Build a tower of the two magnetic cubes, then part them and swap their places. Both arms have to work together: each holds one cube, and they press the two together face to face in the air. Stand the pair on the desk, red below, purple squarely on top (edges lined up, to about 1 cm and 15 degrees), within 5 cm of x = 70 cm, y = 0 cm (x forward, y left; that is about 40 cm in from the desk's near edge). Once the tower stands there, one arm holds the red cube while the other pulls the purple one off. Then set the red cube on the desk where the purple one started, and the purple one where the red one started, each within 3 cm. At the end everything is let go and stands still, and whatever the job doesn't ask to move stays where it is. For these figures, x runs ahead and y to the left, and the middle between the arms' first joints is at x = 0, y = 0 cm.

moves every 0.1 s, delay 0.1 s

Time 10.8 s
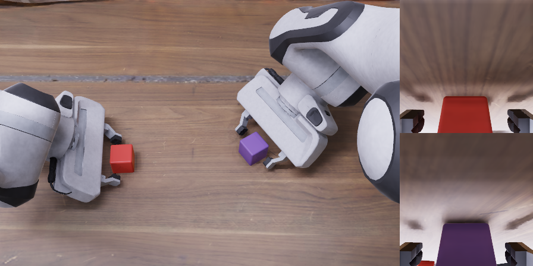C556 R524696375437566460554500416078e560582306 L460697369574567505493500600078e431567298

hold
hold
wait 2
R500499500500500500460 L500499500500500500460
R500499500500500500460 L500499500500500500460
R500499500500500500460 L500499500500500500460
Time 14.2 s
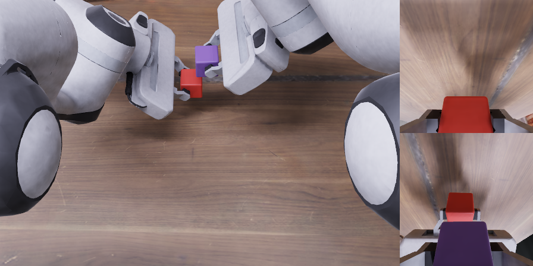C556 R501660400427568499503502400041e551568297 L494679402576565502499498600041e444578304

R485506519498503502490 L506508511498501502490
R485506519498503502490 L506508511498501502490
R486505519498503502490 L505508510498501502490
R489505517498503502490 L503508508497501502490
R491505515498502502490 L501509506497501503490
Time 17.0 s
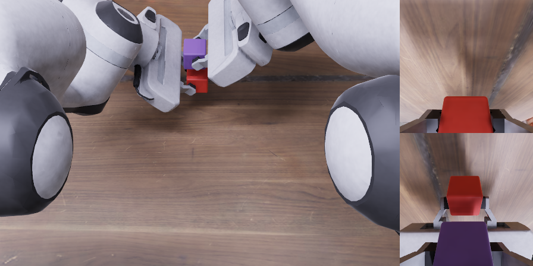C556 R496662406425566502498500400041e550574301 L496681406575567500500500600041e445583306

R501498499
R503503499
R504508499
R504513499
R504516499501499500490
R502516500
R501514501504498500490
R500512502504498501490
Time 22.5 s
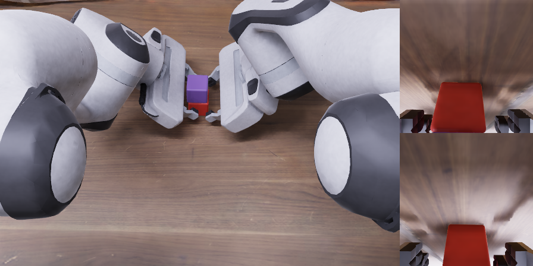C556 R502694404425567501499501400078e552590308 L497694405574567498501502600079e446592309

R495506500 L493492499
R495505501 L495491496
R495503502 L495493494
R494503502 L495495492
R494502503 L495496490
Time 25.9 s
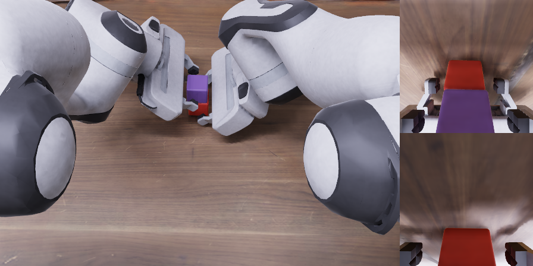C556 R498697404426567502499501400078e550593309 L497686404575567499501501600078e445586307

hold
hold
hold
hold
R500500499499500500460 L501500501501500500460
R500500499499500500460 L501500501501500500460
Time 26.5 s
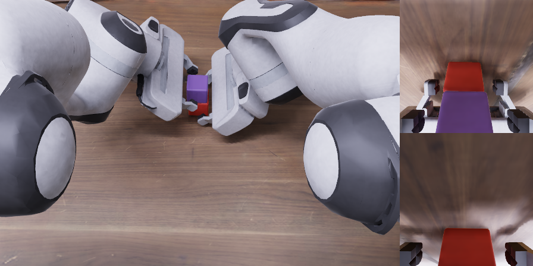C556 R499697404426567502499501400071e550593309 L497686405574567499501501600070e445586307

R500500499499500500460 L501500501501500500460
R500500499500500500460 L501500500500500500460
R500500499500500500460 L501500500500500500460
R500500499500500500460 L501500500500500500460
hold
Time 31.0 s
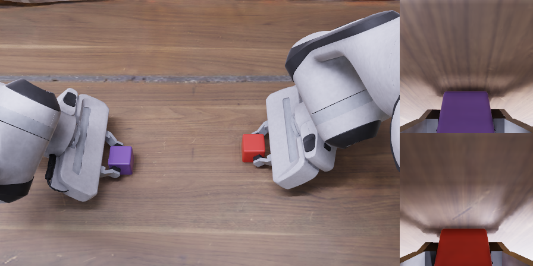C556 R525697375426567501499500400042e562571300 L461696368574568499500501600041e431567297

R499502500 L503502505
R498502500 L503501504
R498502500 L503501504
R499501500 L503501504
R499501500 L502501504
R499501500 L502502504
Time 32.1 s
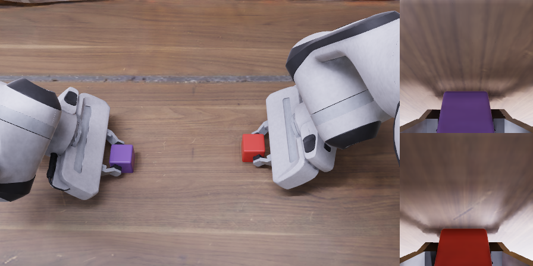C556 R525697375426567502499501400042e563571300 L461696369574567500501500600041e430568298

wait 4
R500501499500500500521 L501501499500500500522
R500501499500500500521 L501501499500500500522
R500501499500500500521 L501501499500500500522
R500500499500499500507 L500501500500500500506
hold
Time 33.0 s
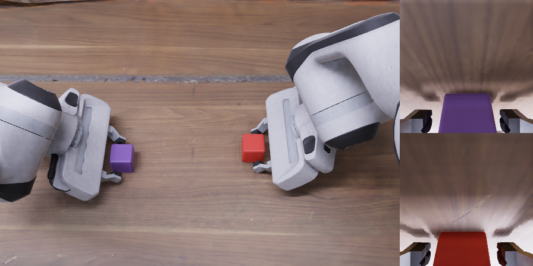C556 R525698375426567501499501400063e563572300 L461697369575567499501500600064e430568298

R500497501 L500497501
R500497501 L500495501
R500497501 L500495501
R500497501 L500495500
R507489501500500500515 L493488500500499500517
R514482501500500500515 L486480500500499500517
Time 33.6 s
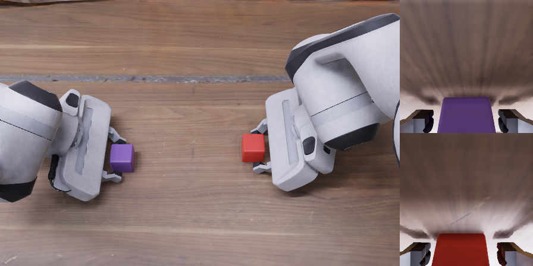C556 R525698375426567501499501400065e563572300 L461698369575566499501500600065e430569299

R522469501500500500511 L478467500500499500509
R528457500 L472456498
R529447497 L471445495
R528442493498498499500 L473439492498502502500
R523445488497498498500 L479441488497501503500
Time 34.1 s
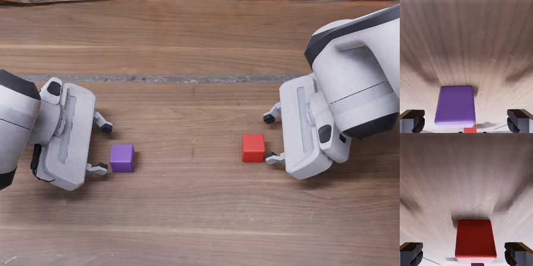C556 R532690379425565505497504400078e565568297 L454690373576565502500498600077e427566296

R518449485496498497500 L484446485497501503500
R511464483496497497500 L491462483497501504500
R507477483495497497500 L495475482496501504500
R505488483495498498500 L498485482496501503500
R504493484495498498500 L498490483496501503500
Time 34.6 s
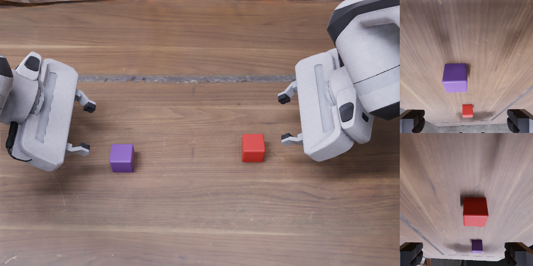C556 R536677379425565505497505400078e566561291 L450677374576565502500497600077e426559290

R505494485495498498500 L498491484496501503500
R505493487496498498500 L498490485496501503500
R505492488496498498500 L498490486496501503500
R505492488496498498500 L498490486496501503500
R505492488496498498500 L498490486496501503500
R505492488496498498500 L498490486497501503500
R505492488496498498500 L498490486497501503500
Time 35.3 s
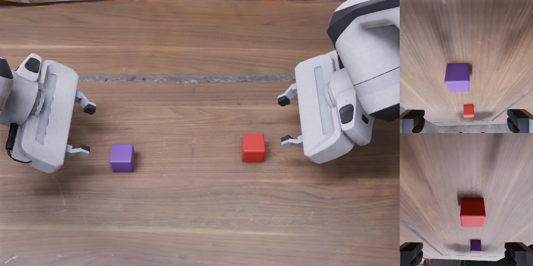C556 R536677378425565504497504400078e566560291 L450677373576565502500497600077e426558290

R504492490497499498500 L498490488497500503500
R503493492498499498500 L498490489497500502500
R501495495 L498491490498500502500
R499497497 L498491490498500502500
R499499498 L498491491498500502500
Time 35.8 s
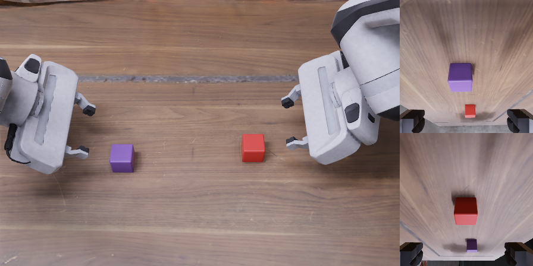C556 R537675376425566502499501400078e566559289 L450677372576565501500498600077e427558289

L498491491498500502500
L498491491498501502500
L498491491498501502500
L498491491498500502500
L498491491
L498491491
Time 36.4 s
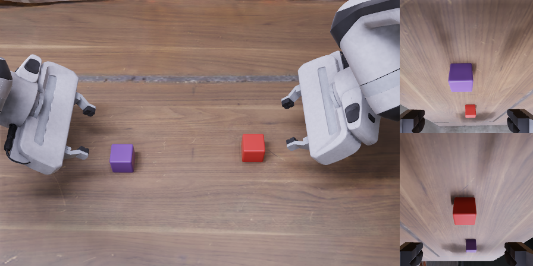C556 R537675375426567501499501400078e566559289 L450677372576565501500499600077e427558289

L498491491
L498491491
L498491491
L499491492
L500493494
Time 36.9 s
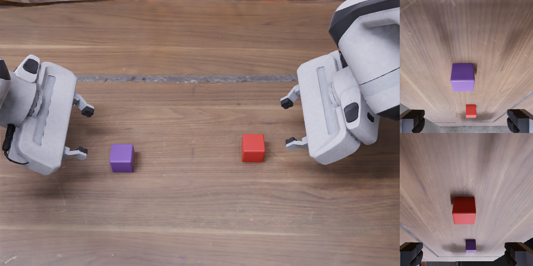C556 R537675375426567501499501400078e566558289 L449676371575566500500500600077e427557288

L501496496
L501500498
L501502499
L501503500
L501502501
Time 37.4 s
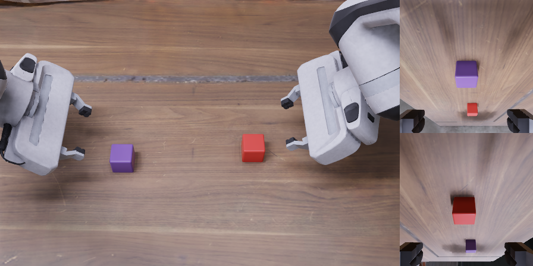C556 R537675375426567501499501400078e566558289 L449674369575566500500500600077e427555286

L502502501
L502502501
L501502501
L501502501
L501502501
L501502501
L501502501
L500502501
L499502502
L499501502
L499501502
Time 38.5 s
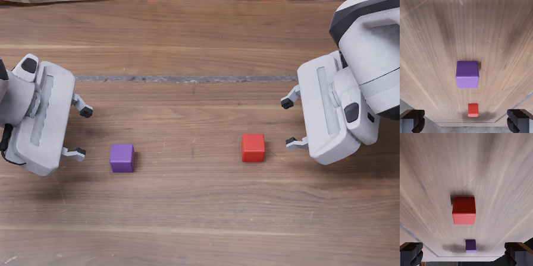C556 R537675375426567501499501400078e566558289 L449674369575567500500500600077e427555286

done
